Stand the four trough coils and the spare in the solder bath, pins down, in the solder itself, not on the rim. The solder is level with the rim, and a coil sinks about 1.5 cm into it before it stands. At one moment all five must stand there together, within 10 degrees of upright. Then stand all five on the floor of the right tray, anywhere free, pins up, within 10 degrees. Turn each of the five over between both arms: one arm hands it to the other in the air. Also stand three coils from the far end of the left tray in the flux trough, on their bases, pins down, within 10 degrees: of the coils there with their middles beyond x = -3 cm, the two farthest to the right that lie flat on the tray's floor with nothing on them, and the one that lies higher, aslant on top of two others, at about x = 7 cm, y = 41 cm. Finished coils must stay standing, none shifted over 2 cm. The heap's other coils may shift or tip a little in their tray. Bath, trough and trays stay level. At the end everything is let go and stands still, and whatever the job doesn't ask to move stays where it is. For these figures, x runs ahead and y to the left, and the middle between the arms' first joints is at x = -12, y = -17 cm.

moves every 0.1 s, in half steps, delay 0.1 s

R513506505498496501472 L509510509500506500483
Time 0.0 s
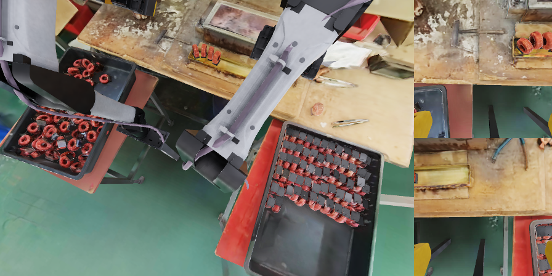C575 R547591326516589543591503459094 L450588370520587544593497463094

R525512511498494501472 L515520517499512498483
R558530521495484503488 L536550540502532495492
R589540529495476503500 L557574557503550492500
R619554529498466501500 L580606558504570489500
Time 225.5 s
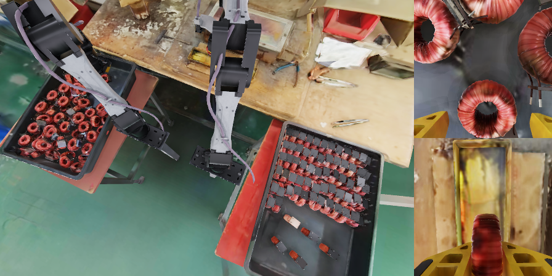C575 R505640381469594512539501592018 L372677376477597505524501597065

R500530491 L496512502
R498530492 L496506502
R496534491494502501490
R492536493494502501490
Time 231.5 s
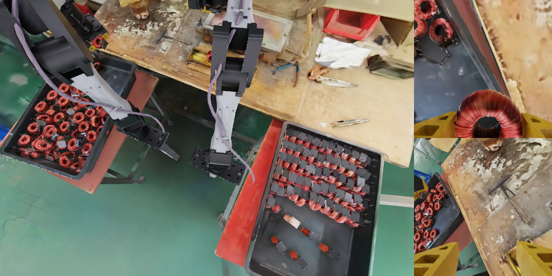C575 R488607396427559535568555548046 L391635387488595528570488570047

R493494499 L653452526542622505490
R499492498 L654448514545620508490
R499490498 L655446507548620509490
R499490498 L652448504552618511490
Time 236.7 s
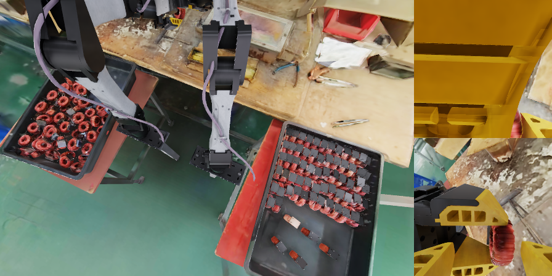C575 R476608402426555538566555551054 L474619403583541537509558419047

R488570503482502499500
R490566502481502498500
R490566502483502497500
R493564503484502499500
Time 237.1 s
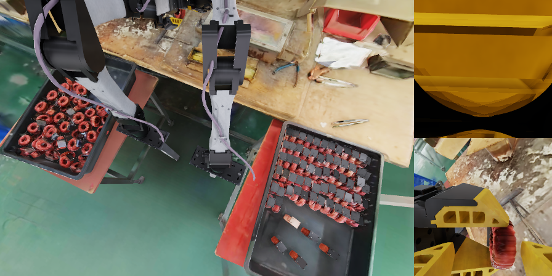C575 R475609402425555537566555551054 L474618403583540537509558419047

R493564503484502499500
R493566503483502497500
R493564503483502497500
R493564503483502497500
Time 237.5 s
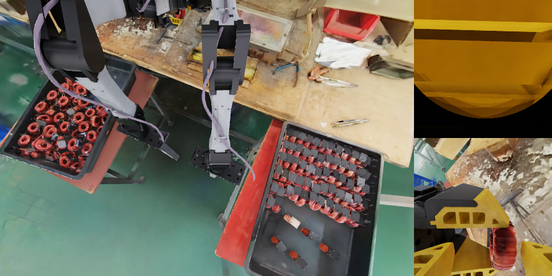C575 R475609402425555538566555551054 L474618403583540538509558419047

R493564503484502499500
R495564503484502499500
R493564503484502499500
R494564501483500497500
R494562501484500499500
R493562503484502499500
R493560503484502499500
R493562503484500499500
R493562503486500498500
R493562503486500498500
R493560503486500498500
R493560503484500499500
R493560503486500498500
R493558503486500498500
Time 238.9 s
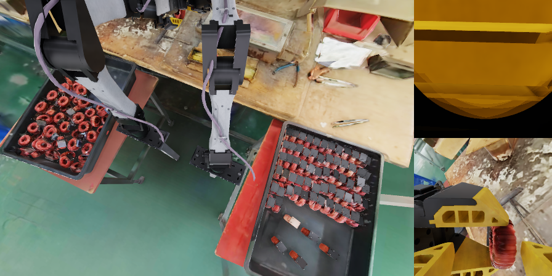C575 R475610402425555537566556550054 L474619403583541538509558419047

R493556503486500498500
R493556503486500498500
R493556503486500498500
R493556503486500498500
R493556503486500498500
R494548501488502499500
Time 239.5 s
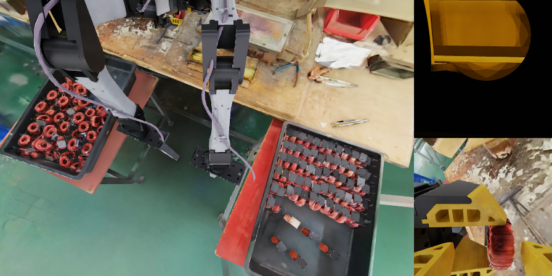C575 R475613402425556536566557549054 L474619403583541538509558419047

R498528501493502499500
R500512500
R500508500
R500508500
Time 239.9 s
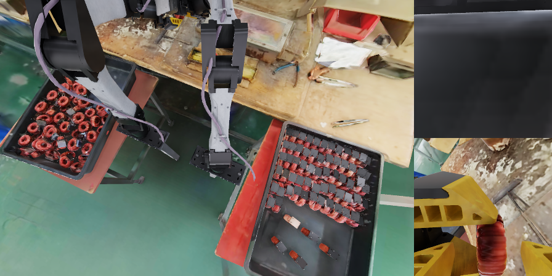C575 R474617402426558534567558547054 L474619403583541538509558419047

R502508499
R500508500
R500508500
R500508500
R500508500
R500508500
R500508500
R502506499
R501504497
R500502500
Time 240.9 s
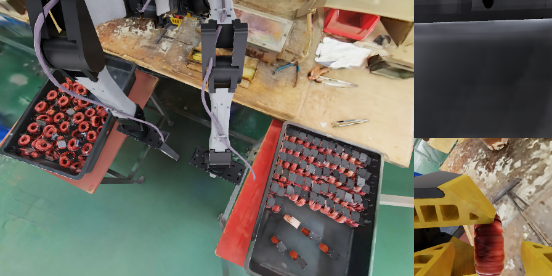C575 R474617402426558534567559546054 L474619403583541538509558419047

hold
hold
hold
R500500500500500500460
R500500500500500500460
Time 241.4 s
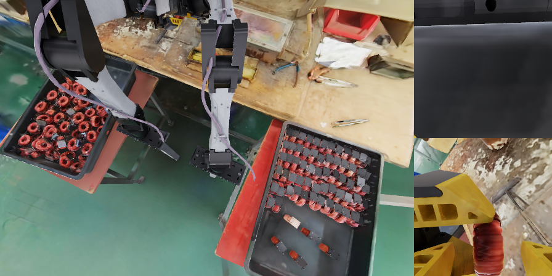C575 R474617402426558534567559546043 L474619403583541538509558419047

R500500500500500500469
R499500498502498499482
R499500498502498499483
R499500498502498499483
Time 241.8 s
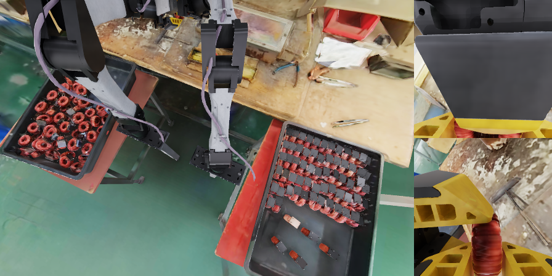C575 R474617402426558534567559545019 L474619403583541538509558419047

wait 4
L500500500500500500537
L500500500500500500537
L500500500500500500529
R498492501
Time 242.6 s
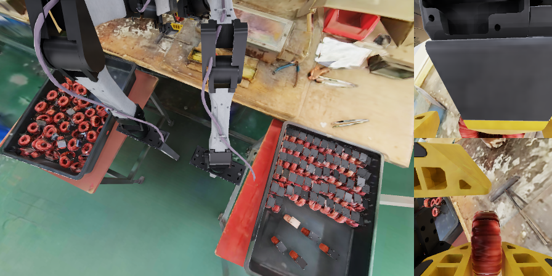C575 R474618402427559534567558546018 L474619403583541538509558419082

R498492501
R498492501
R500492500
R501492502
R501492502
R503490501 L489496496
R506488499 L481492491
R519478493 L459482484
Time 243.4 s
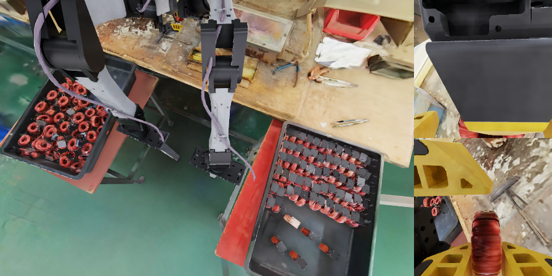C575 R474619402427559534567557547018 L474619403583541537508557418082

R533468487 L440470479503498501500
R561460480508498494490 L415466493502488504500
R584450476518494487490 L405468504502482508500
R614450474535486471490 L383496523492466515500
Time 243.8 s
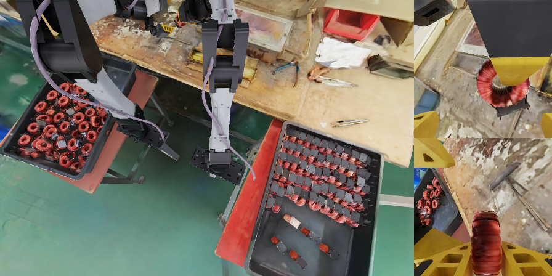C575 R477621398427563528568559544018 L464618401581545538512551415082

R625452471548476456490 L365522536481454520500
R628456458555462443490 L346548538471442527500
R630464447555452437490 L332568536461436529500
R627478432547442434490 L324582520451432527500
